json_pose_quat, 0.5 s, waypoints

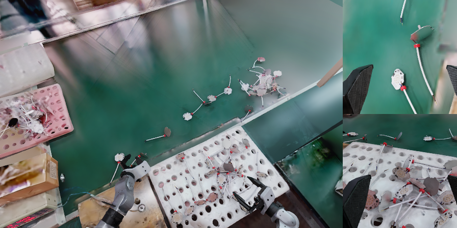R 168 -279 178, 89 36 -26, 38 -93 0, 82. L 420 94 105, 70 -28 -66, -72 -26 -65, 82. Camera 106 31 953, 51 -17 -84, -33 -95 0
{"right": {"position": [0.168, -0.279, 0.178], "rotation": [0.117, -0.780, -0.153, -0.596], "gripper": 0.082}, "left": {"position": [0.420, 0.094, 0.105], "rotation": [0.133, -0.691, 0.593, -0.391], "gripper": 0.082}}

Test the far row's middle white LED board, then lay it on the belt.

{"left": {"position": [0.421, 0.092, 0.109], "rotation": [0.132, -0.692, 0.588, -0.397]}}
